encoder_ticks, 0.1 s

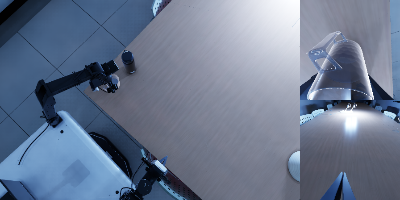R joints 5 36 26 -4 2 1, 297 -282 206, 96 6 -27, 6 -100 0, 0. L joints -13 109 90 -61 0 -171, 386 217 83, 13 -6 -99, 37 93 -1, 75. Camera 300 -178 1341, 13 13 -98, 71 -71 0
2107,2456,2349,2000,2072,2057,0,1896,3286,3073,1349,2054,106,75

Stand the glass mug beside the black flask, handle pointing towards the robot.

2107,2456,2349,2000,2072,2057,0,1900,3280,3057,1371,2049,89,62
